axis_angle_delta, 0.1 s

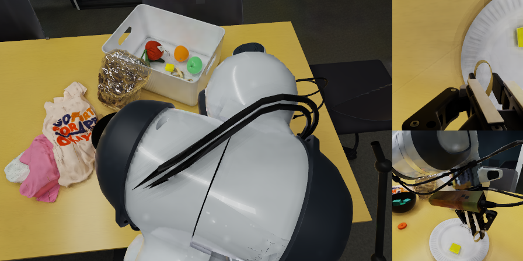R 376 -293 76, -3 -26 -96, 18 95 -26, 26. Camera -7 -8 820, 47 -9 -88, -19 -98 0

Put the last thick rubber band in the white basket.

position: -0.6 1.1 1.3; rotation: 0.72 0.40 0.57 2.0; gripper: 0.0
